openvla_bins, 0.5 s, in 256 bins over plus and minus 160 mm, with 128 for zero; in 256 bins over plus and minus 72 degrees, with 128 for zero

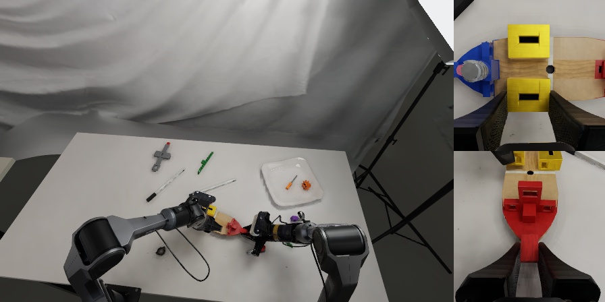R 71 307 906, -74 19 65, 34 -72 61, 18. L -89 269 894, 6 40 91, 94 29 -20, 44. Camera 919, 3 -64 -77

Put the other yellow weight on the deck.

128 128 128 128 128 128 11 128 128 128 128 128 128 82
